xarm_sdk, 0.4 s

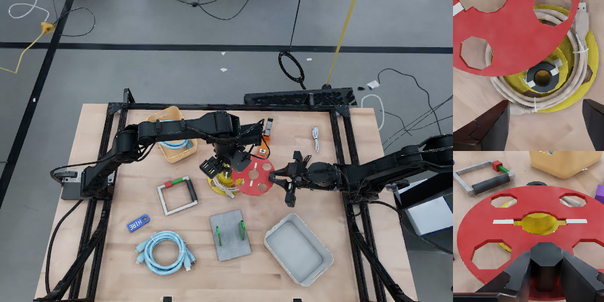R 33 -148 105, 23 89 -40, 97 -25 0, 18. L 71 6 141, 1 -7 -100, -72 69 -6, 48. Camera -301 6 1029, 42 0 -91, 1 -100 0
right.set_servo_cartesian([33.1, -147.6, 104.8, 180.0, -66.2, 75.6])
right.set_gripper_position(190)
left.set_servo_cartesian([71.3, 5.6, 141.4, -176.6, -2.4, -134.0])
left.set_gripper_position(511)

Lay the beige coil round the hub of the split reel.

right.set_servo_cartesian([56.6, -58.8, 99.0, 180.5, -69.3, 75.7])
right.set_gripper_position(49)
left.set_servo_cartesian([71.8, 5.2, 141.8, -176.6, -2.5, -133.9])
